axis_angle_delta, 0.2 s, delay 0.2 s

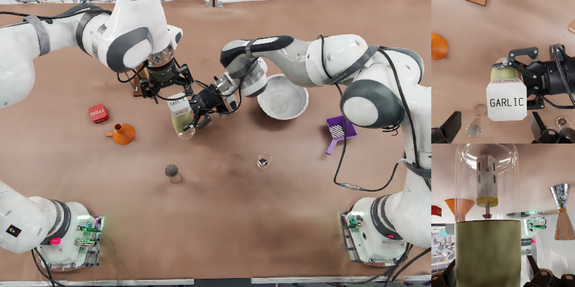R 331 142 136, -50 84 -23, -86 -51 0, 80. L 344 141 279, -13 -6 -99, 33 -94 1, 85. Camera -82 9 1055, 33 0 -94, -1 -100 -1

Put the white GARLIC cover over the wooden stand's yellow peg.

right rotation: 0.67 0.10 0.74 0.1; gripper: 8.0
left position: 0.5 -0.3 -1.3; rotation: 0.48 0.05 0.87 1.4
